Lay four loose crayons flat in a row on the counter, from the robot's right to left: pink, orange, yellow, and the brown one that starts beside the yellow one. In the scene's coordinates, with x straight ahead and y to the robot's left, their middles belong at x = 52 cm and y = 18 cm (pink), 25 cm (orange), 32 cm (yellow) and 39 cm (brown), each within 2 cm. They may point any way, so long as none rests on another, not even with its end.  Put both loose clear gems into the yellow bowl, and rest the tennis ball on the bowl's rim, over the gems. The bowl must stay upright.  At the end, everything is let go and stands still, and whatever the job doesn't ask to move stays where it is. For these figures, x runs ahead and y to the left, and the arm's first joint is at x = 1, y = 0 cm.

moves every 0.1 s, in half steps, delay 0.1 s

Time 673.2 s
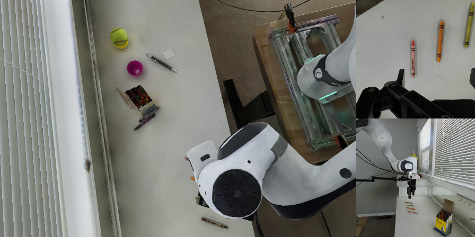C580 R516674233500600500469500405088e594548299

R497504496
R497504496
R497504496
R497504496
R496504498
R496504498
R496504500
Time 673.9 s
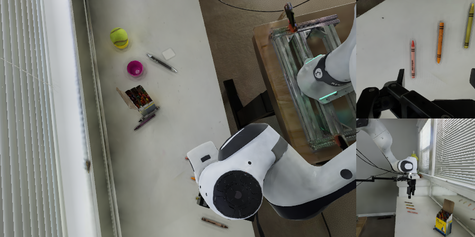C580 R517675233500600500469500405088e594548299

R495502497
R495500497
R497500496
hold
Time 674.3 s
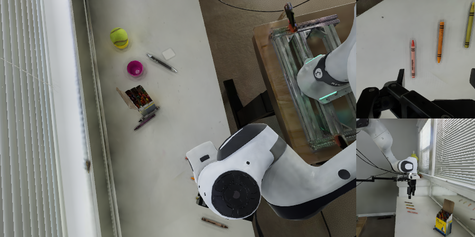C580 R516675233500600500469500405088e594548299

hold
hold
hold
hold
